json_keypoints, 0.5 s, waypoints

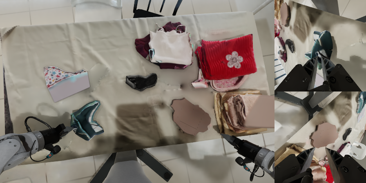R 114 -479 151, 43 38 -82, 53 64 56, 29. L 233 239 128, 15 -51 -85, -49 71 -51, 9. Camera 284 -33 901, 11 -7 -99, -11 -99 6
{"right": {"points": [63.0, -524.3, 250.1, 101.4, -494.5, 137.7, 126.9, -463.6, 165.1]}, "left": {"points": [215.6, 300.4, 229.8, 226.1, 249.1, 120.8, 240.1, 228.8, 135.6]}}

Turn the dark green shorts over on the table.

{"right": {"points": [62.9, -524.2, 250.1, 101.4, -494.4, 137.7, 126.9, -463.6, 165.1]}, "left": {"points": [153.9, 394.9, 164.1, 173.6, 333.7, 62.3, 181.5, 319.7, 74.2]}}
